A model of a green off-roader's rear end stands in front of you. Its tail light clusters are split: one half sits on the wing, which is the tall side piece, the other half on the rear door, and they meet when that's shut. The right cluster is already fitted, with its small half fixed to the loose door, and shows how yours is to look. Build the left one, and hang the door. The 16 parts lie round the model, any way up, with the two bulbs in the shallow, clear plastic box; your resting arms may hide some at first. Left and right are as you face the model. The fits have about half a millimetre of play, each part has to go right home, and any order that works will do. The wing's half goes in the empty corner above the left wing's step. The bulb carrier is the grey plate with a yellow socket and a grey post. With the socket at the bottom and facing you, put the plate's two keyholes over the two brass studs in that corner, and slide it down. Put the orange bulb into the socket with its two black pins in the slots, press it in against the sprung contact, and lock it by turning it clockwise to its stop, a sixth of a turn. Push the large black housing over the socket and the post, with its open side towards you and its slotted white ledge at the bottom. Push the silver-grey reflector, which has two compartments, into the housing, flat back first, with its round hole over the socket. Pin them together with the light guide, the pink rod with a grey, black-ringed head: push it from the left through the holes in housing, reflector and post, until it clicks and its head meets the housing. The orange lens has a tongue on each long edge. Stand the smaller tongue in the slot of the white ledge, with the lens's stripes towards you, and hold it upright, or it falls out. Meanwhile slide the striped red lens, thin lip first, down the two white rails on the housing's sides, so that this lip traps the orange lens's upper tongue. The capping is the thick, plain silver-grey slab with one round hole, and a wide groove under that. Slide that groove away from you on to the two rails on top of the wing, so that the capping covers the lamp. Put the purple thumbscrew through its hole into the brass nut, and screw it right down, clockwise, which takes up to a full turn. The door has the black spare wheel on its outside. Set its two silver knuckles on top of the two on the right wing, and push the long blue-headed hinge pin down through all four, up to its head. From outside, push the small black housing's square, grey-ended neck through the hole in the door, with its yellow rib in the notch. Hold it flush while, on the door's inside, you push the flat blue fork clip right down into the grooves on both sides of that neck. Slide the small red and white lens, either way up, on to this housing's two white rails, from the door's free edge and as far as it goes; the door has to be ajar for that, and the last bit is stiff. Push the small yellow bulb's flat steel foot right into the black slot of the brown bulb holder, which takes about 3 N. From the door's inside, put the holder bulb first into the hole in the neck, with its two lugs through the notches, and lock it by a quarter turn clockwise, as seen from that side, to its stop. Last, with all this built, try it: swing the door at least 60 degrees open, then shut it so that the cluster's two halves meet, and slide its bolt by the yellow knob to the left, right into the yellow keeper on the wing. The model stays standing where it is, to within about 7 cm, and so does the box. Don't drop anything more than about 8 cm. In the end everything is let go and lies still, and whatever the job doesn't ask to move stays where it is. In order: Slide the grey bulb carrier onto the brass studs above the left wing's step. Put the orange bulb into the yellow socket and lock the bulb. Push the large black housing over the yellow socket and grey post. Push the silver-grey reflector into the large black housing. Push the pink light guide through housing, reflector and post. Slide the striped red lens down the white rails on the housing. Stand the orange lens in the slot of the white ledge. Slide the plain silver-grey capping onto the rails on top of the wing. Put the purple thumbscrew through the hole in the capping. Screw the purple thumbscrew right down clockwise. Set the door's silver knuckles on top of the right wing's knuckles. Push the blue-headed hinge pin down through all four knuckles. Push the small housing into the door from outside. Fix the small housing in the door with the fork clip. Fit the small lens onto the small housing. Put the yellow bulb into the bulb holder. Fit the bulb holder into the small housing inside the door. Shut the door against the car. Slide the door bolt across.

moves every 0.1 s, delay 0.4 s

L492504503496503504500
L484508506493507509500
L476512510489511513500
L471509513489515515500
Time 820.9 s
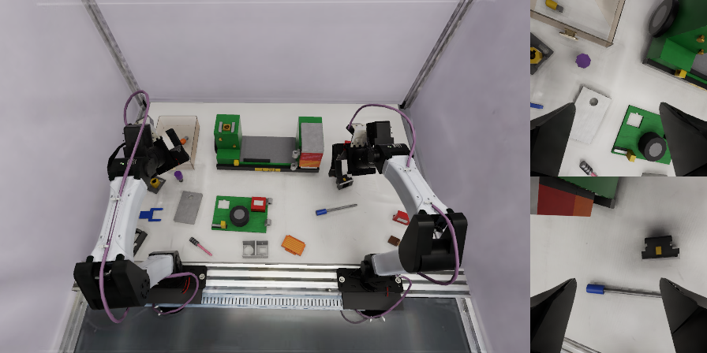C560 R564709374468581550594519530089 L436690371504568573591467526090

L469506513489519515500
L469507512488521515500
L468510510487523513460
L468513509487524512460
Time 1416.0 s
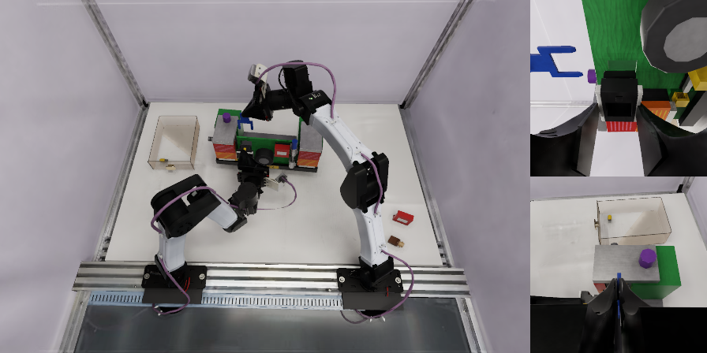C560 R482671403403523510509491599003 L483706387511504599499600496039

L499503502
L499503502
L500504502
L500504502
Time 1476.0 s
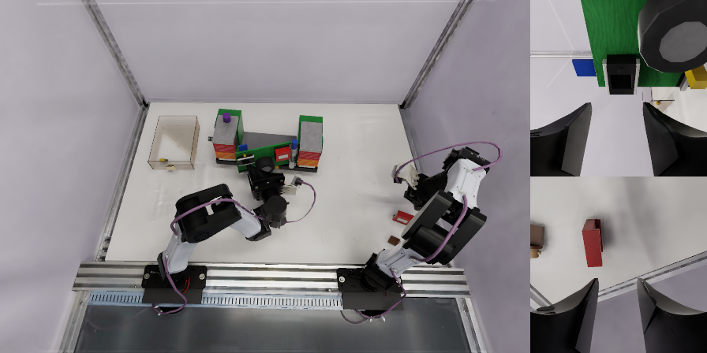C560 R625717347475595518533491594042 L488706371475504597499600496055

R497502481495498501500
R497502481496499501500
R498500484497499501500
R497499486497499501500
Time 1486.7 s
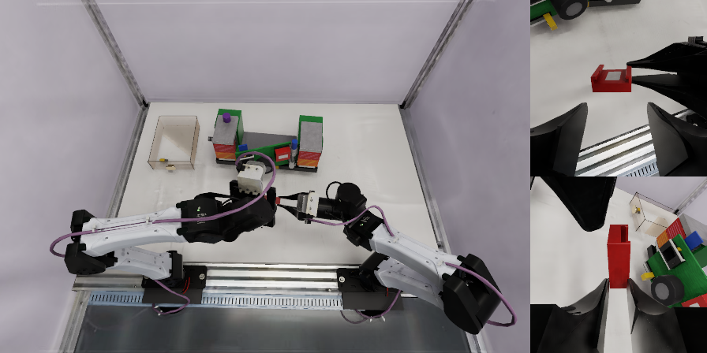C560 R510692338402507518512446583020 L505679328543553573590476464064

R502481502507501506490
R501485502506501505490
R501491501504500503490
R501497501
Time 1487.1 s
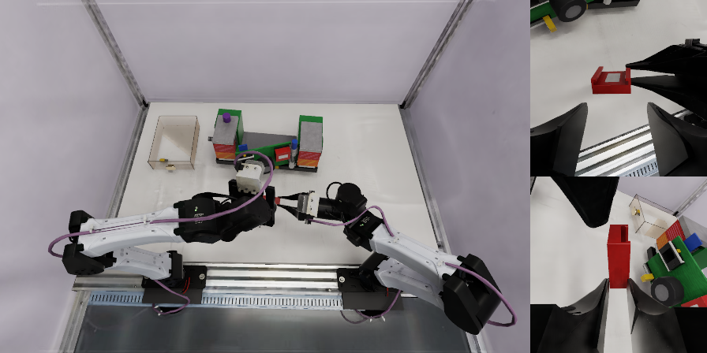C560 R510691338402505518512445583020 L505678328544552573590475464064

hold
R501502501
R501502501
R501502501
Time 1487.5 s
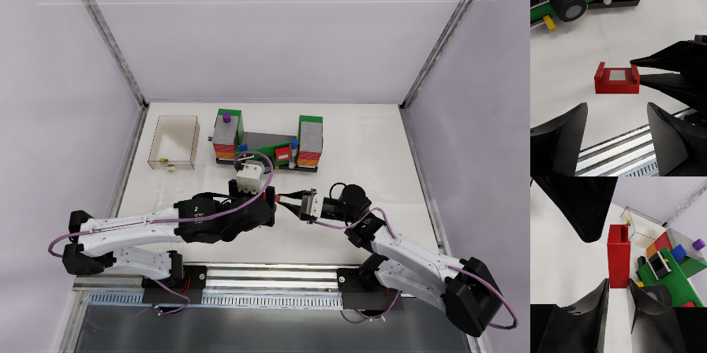C560 R510686338402499518515441579020 L505678328544552573590475464064

hold
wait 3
L503503505
L505506509501500501500
L506506509
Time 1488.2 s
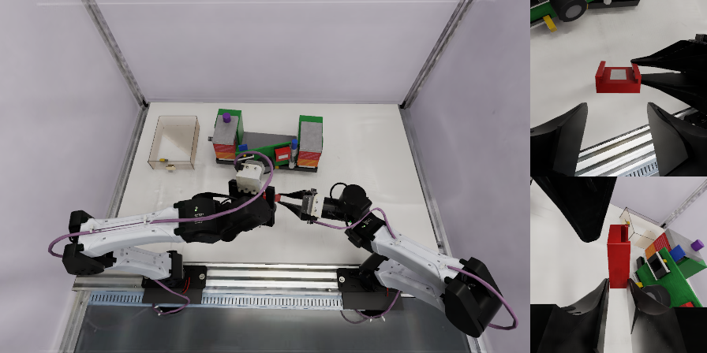C560 R510686338402498518515441579020 L504679328544553573590475464064

L508506508
L509505507
L509504508
L509504508
L509504507
L509505507
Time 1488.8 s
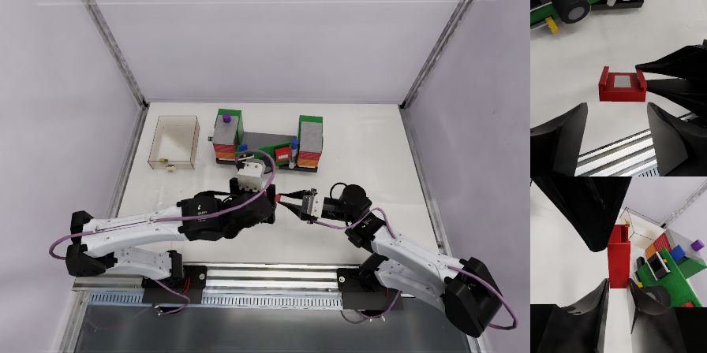C560 R510686338402498518515441579020 L505681331542553574591476465064

L508504505
L507502503
L506500501
L505500501
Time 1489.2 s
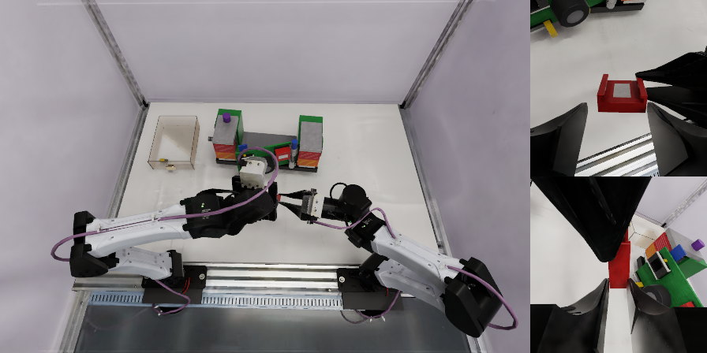C560 R510687338402499518515441579020 L506682333542553574591476465064

L504500501
L504500501
L503501501
L502500500
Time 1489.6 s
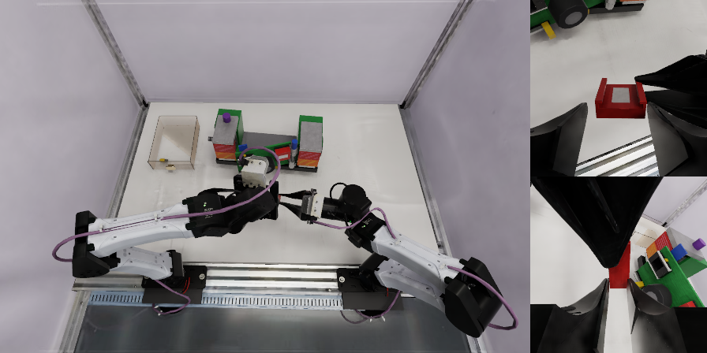C560 R510687338402499518515441580020 L507682334543553574590476465064

hold
hold
hold
L500500500500500500460
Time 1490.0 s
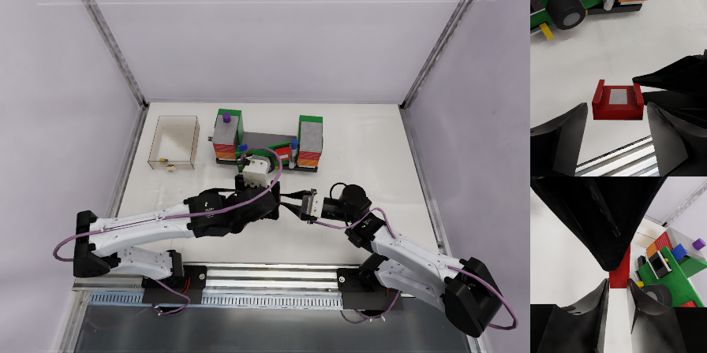C560 R510687338402499518515441580020 L508683334543552573590476464064

L500500500500500500460
L500500500500500500460
L501499499500500499460
L501499499500500499460
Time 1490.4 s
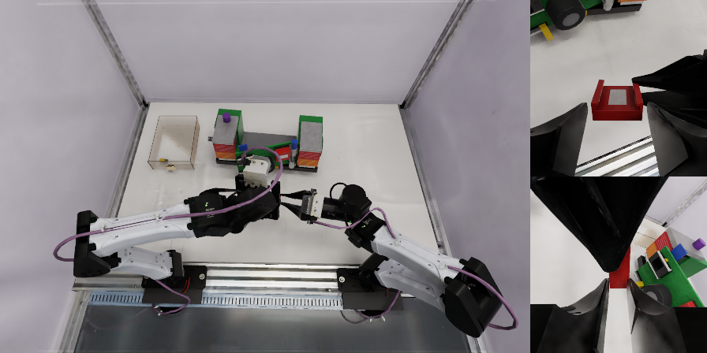C560 R510687338402499518515441580020 L508683334543552573590476464055

L501499499500500499460
hold
hold
hold
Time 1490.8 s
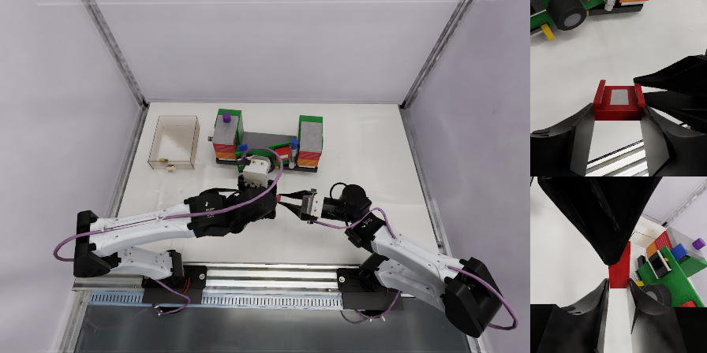C560 R510687338402499518515441580020 L507683334543552574590477464046

hold
R499499500500500500522
R499499500500500500522
R499499500500500500521
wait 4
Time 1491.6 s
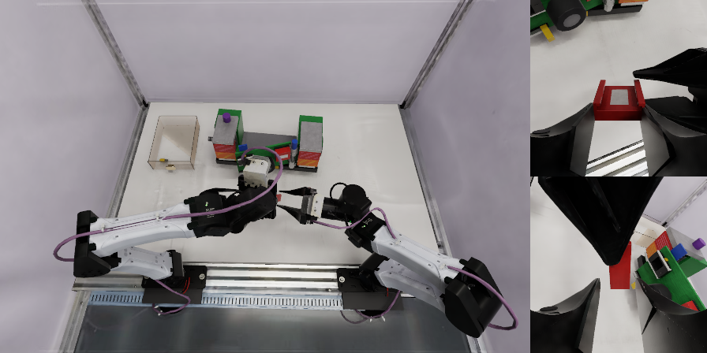C560 R510687338402499518515441580041 L508683334543552574590476464046

R506500501
R512501501499502499500
R516502499
R518504497
R515508496
R511514496496498497500
R509517495496498497500
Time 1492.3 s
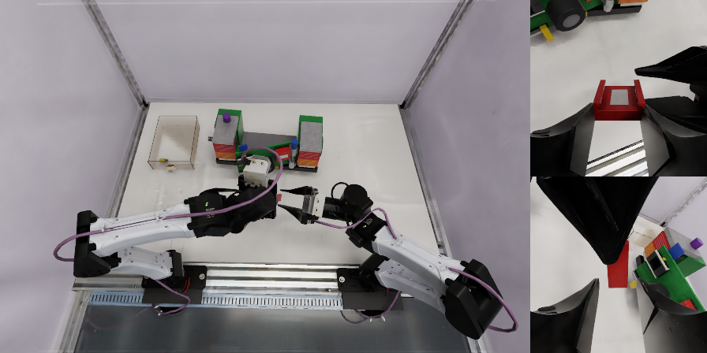C560 R512685339402498520517441579041 L508683334543552574590476464046

R509517494496498497500
R510515493496498498500
R511512493497498498500
R509513495497498498500
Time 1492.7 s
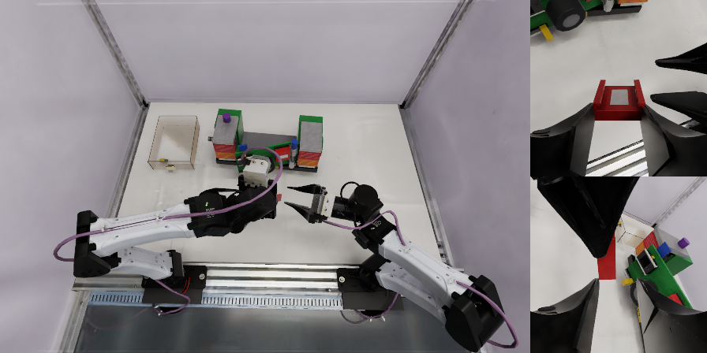C560 R516683339402496520518439578041 L508683334543552574590476464046

R505515495496498497500
R503517496495498497500
R502517497495499497500
R502516498496499497500
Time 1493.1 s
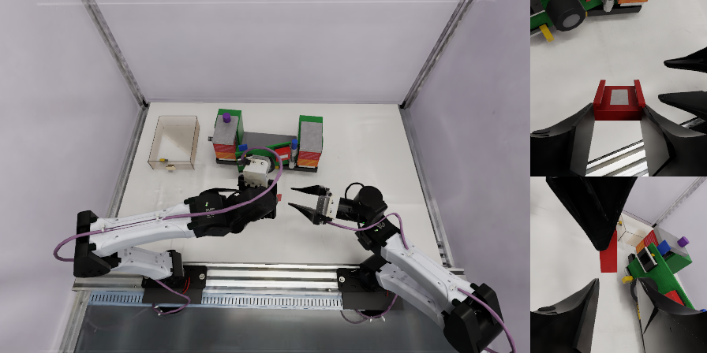C560 R518682338402496520518439577041 L508683334543552574590476464046

R502515498496500497500
R502513499496500498500
R501508499
R500503500
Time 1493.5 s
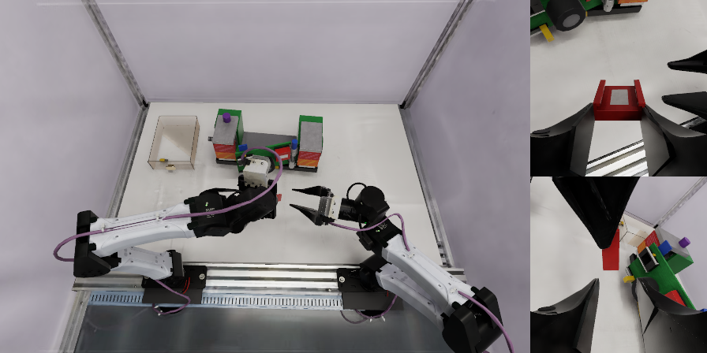C560 R519683337402496518517439577041 L508683334543552574590476464047

hold
hold
hold
L498503508495498494490
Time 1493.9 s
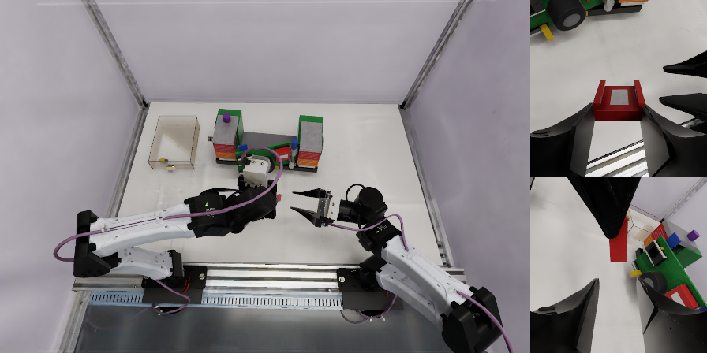C560 R519687337402499518515441579041 L508683334543552574590476464047

L496507516490496488490
L496508522487494482490
L499505524486494477490
L505500520487497473490
L508497520487498471490
